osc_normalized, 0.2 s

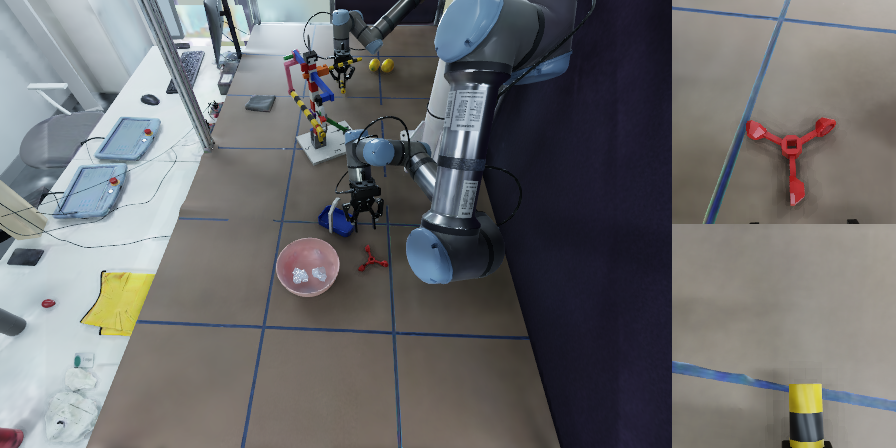R 400 -444 39, -3 21 -98, 99 16 1, 22. L 298 466 77, -13 55 -83, 97 23 0, 59. Camera 360 1117 1016, 3 -58 -82, -100 -4 -2

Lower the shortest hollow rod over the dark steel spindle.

[0.001, 0.000, 0.045, 0.000, 0.000, 0.000, 1.00, 0.000, 0.000, 0.000, 0.000, 0.000, 0.000, -0.34]
